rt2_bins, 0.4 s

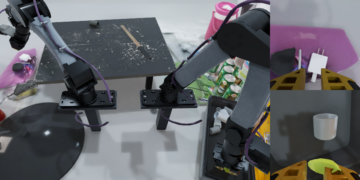R -229 -337 110, -15 -18 -97, -51 -83 23, 16. L 417 594 153, 15 60 -79, 99 -9 11, 15. Camera -417 1 770, 64 -4 -77, -4 -100 2

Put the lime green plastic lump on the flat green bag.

0 191 121 162 122 134 148 223 128 128 128 128 128 128 216
